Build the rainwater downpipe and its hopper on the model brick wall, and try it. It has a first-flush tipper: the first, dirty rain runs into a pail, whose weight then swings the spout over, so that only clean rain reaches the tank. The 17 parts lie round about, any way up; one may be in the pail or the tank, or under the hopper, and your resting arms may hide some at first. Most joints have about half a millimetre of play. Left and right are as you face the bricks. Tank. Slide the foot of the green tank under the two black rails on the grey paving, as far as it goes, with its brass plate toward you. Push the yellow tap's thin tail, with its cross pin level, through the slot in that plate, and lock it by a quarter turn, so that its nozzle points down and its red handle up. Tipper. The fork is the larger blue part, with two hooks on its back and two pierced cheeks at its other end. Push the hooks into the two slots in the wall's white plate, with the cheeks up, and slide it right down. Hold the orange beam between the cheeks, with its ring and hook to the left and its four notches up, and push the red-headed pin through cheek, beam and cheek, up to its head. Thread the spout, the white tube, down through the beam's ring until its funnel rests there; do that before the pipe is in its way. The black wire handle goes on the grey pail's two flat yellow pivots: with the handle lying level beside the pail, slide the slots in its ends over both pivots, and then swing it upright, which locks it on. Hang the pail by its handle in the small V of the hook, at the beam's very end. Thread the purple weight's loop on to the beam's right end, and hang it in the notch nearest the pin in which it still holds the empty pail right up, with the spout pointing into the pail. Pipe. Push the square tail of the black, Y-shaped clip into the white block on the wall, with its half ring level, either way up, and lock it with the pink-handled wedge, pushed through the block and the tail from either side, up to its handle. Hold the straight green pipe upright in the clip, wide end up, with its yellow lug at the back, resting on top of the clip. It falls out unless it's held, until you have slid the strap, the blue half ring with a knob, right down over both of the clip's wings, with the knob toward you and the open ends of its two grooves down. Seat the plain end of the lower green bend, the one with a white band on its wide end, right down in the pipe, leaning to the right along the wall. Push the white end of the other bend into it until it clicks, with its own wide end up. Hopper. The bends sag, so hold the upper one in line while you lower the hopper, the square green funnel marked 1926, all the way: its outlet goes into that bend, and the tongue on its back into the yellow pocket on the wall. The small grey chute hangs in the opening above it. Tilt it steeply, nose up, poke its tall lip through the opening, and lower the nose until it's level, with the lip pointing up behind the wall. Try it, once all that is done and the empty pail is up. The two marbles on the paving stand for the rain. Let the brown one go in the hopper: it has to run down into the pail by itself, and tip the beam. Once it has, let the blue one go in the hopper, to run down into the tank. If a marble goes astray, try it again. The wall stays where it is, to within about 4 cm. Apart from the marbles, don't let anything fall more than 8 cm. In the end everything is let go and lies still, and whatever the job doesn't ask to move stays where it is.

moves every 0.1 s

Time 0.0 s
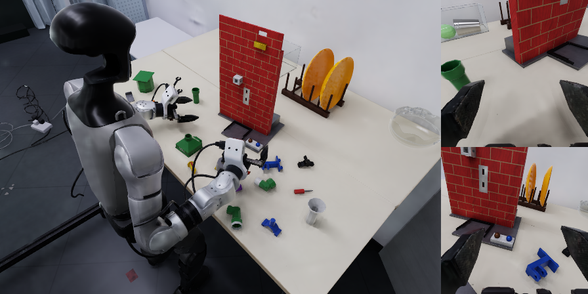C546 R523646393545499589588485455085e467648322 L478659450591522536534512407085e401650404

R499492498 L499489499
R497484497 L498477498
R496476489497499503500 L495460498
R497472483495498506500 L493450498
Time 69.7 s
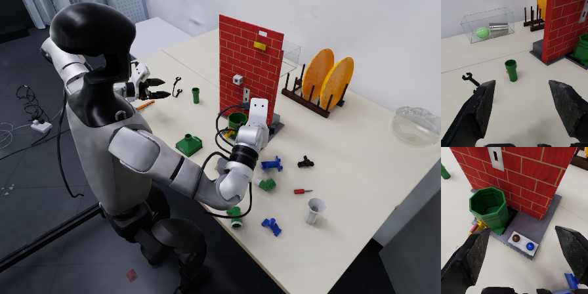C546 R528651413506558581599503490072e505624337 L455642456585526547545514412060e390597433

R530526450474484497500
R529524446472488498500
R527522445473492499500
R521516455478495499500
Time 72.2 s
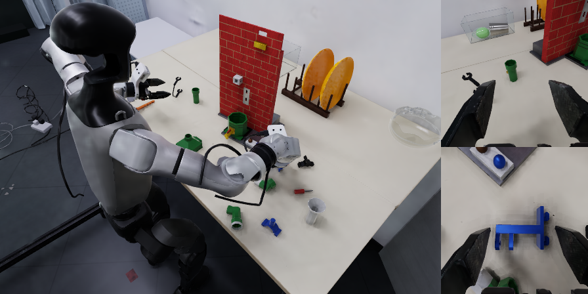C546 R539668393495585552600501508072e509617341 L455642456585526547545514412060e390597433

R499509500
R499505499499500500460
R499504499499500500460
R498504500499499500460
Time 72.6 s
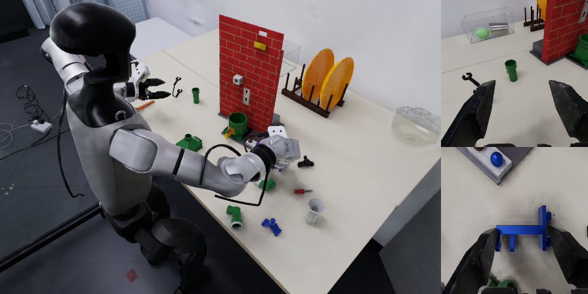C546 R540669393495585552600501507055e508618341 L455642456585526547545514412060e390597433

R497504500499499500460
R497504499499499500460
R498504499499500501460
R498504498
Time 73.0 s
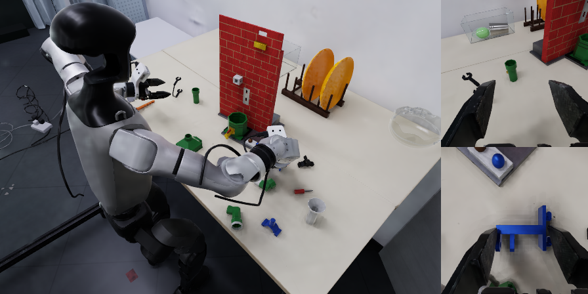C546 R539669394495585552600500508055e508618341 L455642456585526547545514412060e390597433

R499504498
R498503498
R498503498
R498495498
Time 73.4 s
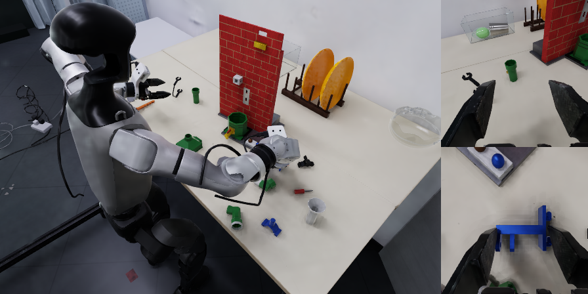C546 R539669394495585552600501508055e508618341 L455642456585526547545514412060e390597433

R499487498
R499481499
R501476502
R501481504
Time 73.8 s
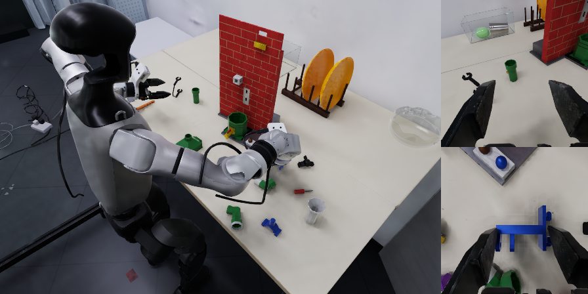C546 R539665392495587550600502507055e509616340 L455642456585526547545514412060e390597433

R500488503
R501492503
R502492503
R502493503
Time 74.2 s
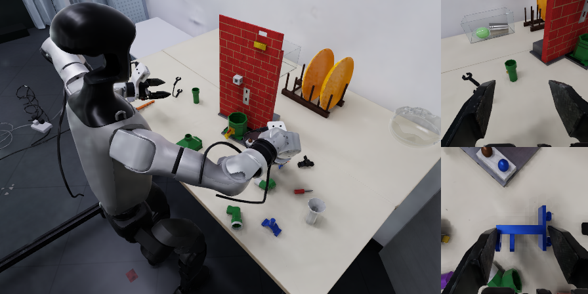C546 R539664393494587550600502508055e509615340 L455642456585526547545514412060e390597433

R502493503
R502493502
R501495502
R501497501
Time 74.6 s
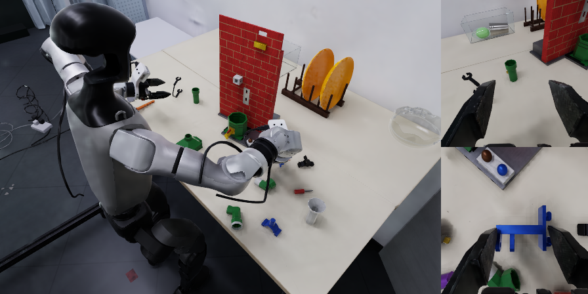C546 R539663393495586551600502507055e509615340 L455642456585526547545514412060e390597433

hold
hold
hold
hold
R493493505502497501490
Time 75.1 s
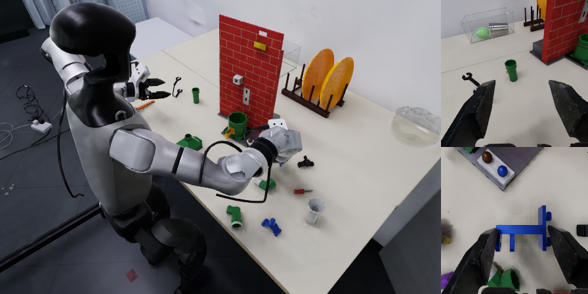C546 R539662393495586551600502508055e509614340 L455642456585526547545514412060e390597433

R486486511504493502490
R473476521506488504490
R466470528508485506490
R465472529507487506490
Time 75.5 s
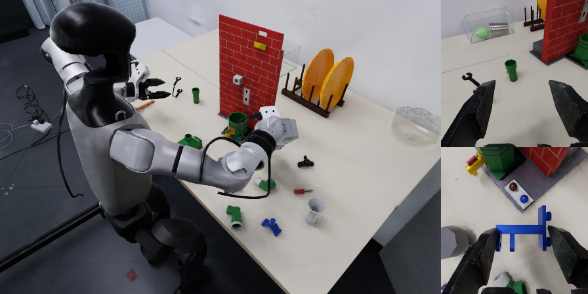C546 R532655399485582556598504520055e510613340 L455642456585526547545514412060e390597433

R467478527505490506490
R467483527504491506490
R477489518502494505490
R477491518501495504490
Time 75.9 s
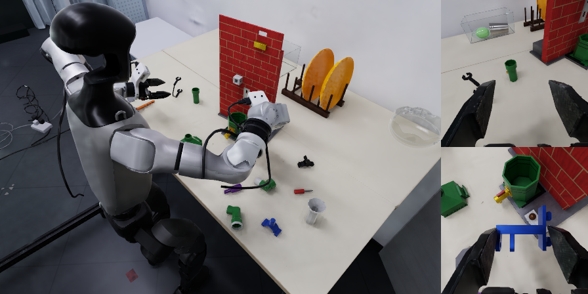C546 R522648409474577558595509530055e510611345 L455642456585526547545514412060e390597433

R474490522501494504490
R468489527501493504490
R478494518500496503490
R477497517498496501490
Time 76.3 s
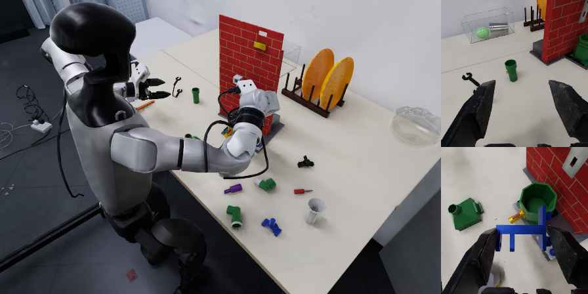C546 R513644416468575557592512536055e510610351 L455642456585526547545514412060e390597433

R473497521497495501490
R466497526497494501490
R478500516497497500490
R478504514496497498490
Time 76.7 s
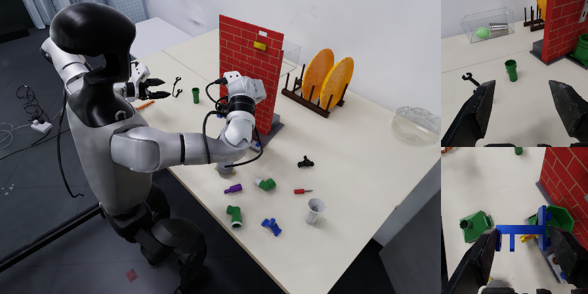C546 R504642424465577553590513541055e508609359 L455642456585526547545514412060e390597433

R472505518495495497490
R463506523495492496490
R478505514496496497490
R480510512496496495490
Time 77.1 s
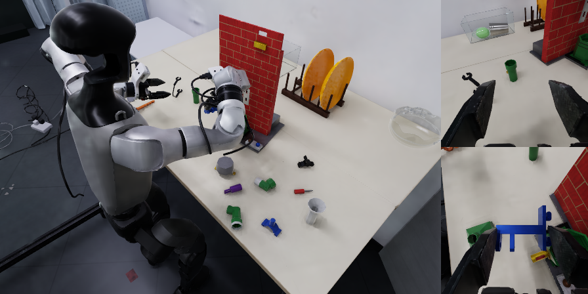C546 R494643430463580548587512548055e506608367 L455642456585526547545514412060e390597433

R475514515496494494490
R467516519496491492490
R481513512497495493490
R481516510499493494490e486508515
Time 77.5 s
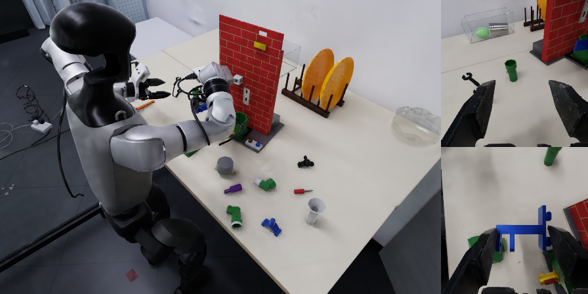C546 R484647435465584542583508555055e500609375 L455642456585526547545514412060e390597433

R477520511500491494490
R469523514500487494490
R481517509500491494490
R481520506501490496490
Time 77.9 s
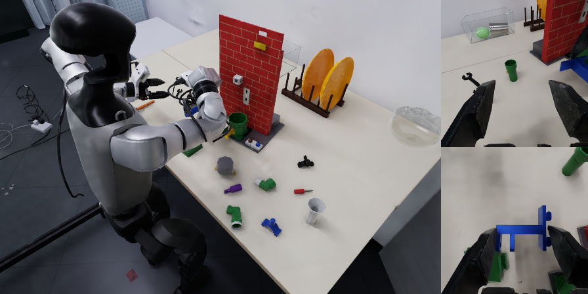C546 R476653439464586538576503564055e495612380 L455642456585526547545514412060e390597433

R478522505502488497490
R474524504502486498490
R486516502501492498490
R490515501501494498490
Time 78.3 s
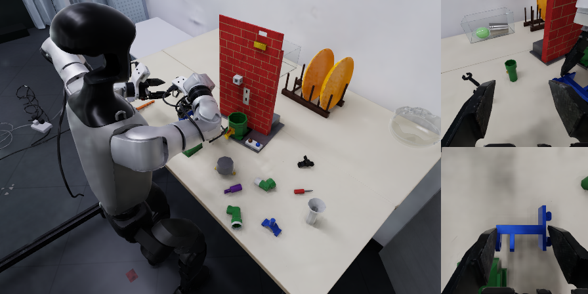C546 R470659440461585535568501573055e492615381 L455642456585526547545514412060e390597433

R490517500500495499490
R490516500500495499490
R493514500500496499490
R495513500500497499490
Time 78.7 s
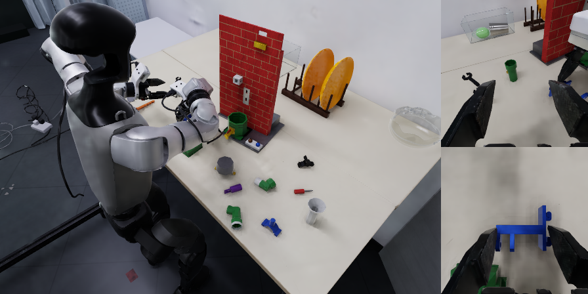C546 R468664440460585534565500576055e490617382 L455642456585526547545514412060e390597433

R495513500
R495510500
R496509499
R496510499
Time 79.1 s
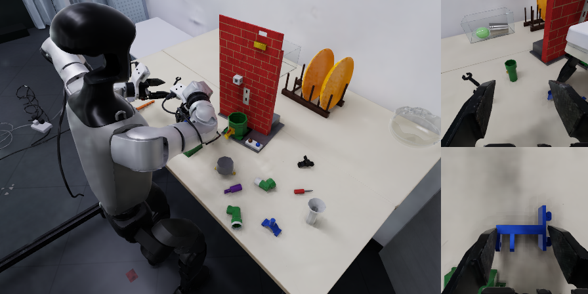C546 R467666441460585534565500576055e490618382 L455642456585526547545514412060e390597433

R496511499
R496511499
R495508499
R495505499
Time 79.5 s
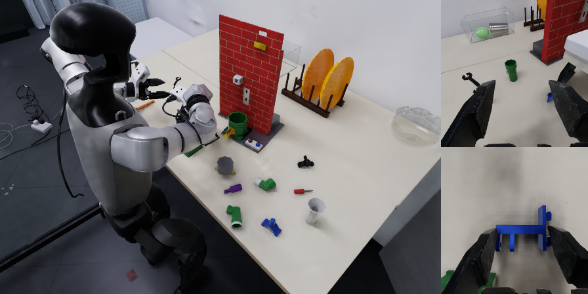C546 R467668441460585534565500576055e489619382 L455642456585526547545514412060e390597433

R496503499
R496503499
R495503499
R496503499
R496503499
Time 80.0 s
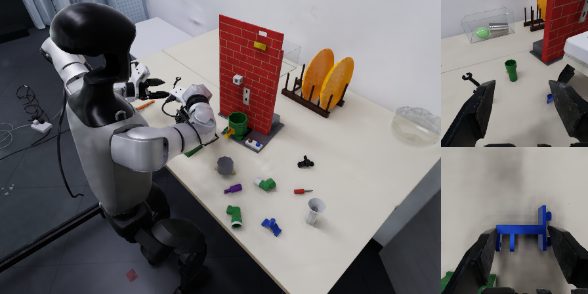C546 R467669441460585534565500576055e489620382 L455642456585526547545514412060e390597433

R497502499
hold
hold
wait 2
R500500500500500500518
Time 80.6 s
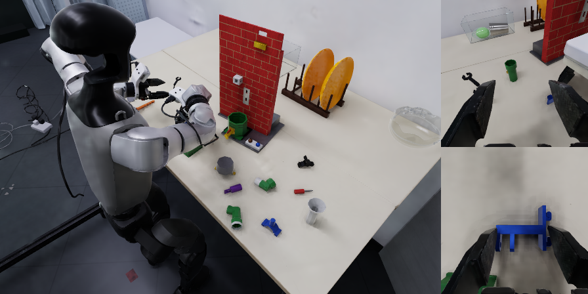C546 R467669440460585533564500577056e489620382 L455642456585526547545514412060e390597433

R500500500500500500518
R500500500500500500515
hold
hold
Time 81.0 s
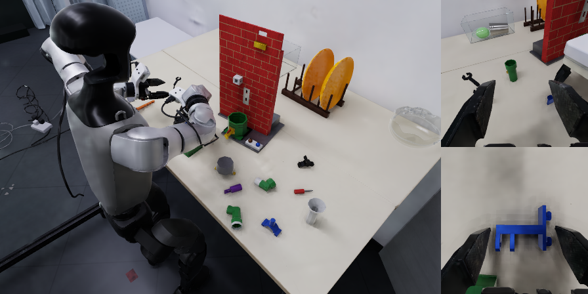C546 R467669440460585533564500577072e489620382 L455642456585526547545514412060e390597433

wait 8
R503491497 L501502498504504504500
R507483494 L502504496509509508500
R507474493502500503500 L504506494516516514467
R504471493503501507500 L506507493521520517467
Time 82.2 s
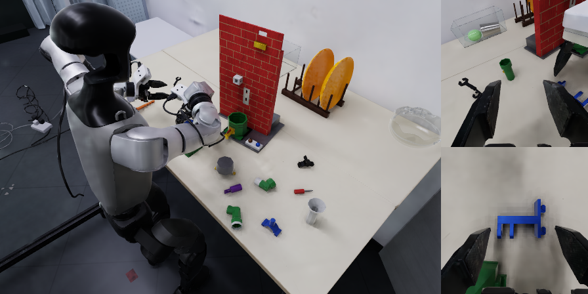C546 R469664438460585535564499576072e492619379 L456643454587530539531528409038e390595433

R494475496508504516488 L506509492525523521480
R487480499513508524488 L506511491527524522500
R492480501518513529494 L506511492527525523500
R502474503521517529500 L506511492527525523500
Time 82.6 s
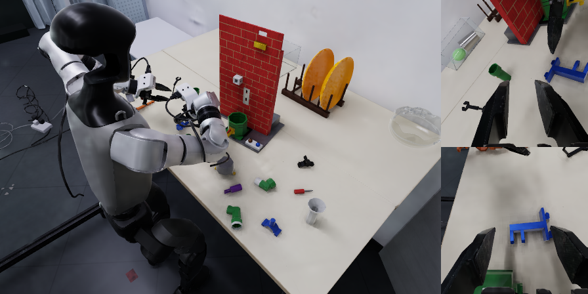C546 R467659437444566551572509568061e497626369 L458647451587544524493558419027e391593432

R520470501522522525500 L506510493528525523500
R532469497522526522500 L506510492528525522500
R546472489521529516500 L506509493528525522500
R553475482519531513500 L507509494528525522500
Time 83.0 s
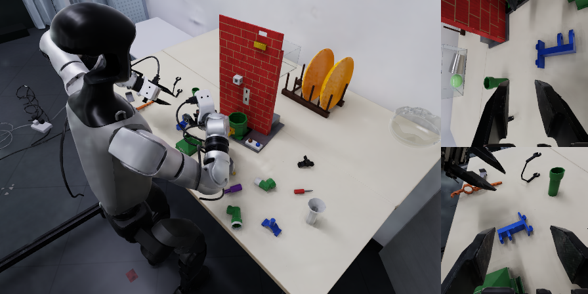C546 R479654434453538580588516544061e496637352 L460651447578561515453572449027e391592433

R557480474516531507500 L508508494528525522500
R557483469513530504500 L508507495528525521500
R554486463510528500500 L508506496528524521500
R551488459508527499500 L508506497529524521500
